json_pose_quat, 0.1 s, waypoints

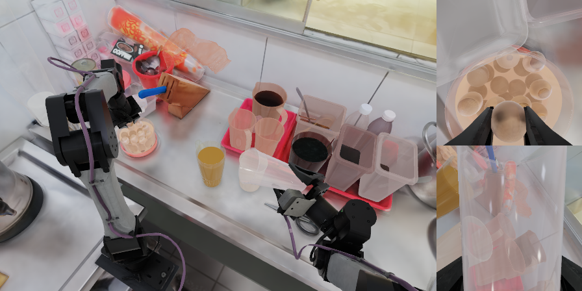R 309 -36 207, 43 90 -1, 50 -23 83, 68. L 325 503 110, 22 18 -96, 90 -43 12, 23. Camera -60 -49 767, 54 29 -79, 48 -88 0
{"right": {"position": [0.309, -0.036, 0.207], "rotation": [0.051, -0.349, -0.618, -0.702], "gripper": 0.068}, "left": {"position": [0.325, 0.503, 0.110], "rotation": [0.017, -0.833, -0.534, -0.141], "gripper": 0.023}}

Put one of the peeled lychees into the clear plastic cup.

{"right": {"position": [0.310, -0.036, 0.208], "rotation": [0.053, -0.352, -0.616, -0.703], "gripper": 0.066}, "left": {"position": [0.319, 0.499, 0.112], "rotation": [0.012, -0.836, -0.534, -0.123], "gripper": 0.019}}
